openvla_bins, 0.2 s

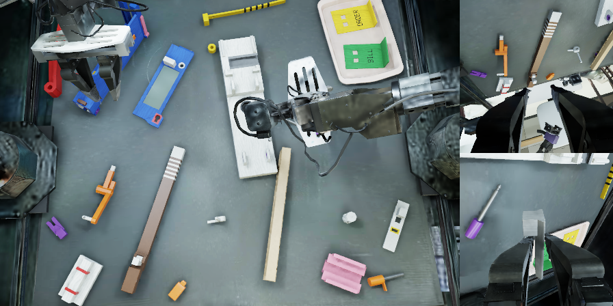R 145 -112 812, 2 -25 97, -25 -94 -23, 9. L -206 -96 700, 18 66 73, 98 -4 -21, 22. Camera 874, -1 -24 -97

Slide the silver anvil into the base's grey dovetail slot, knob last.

118 132 122 139 129 102 0 143 121 132 104 117 119 92
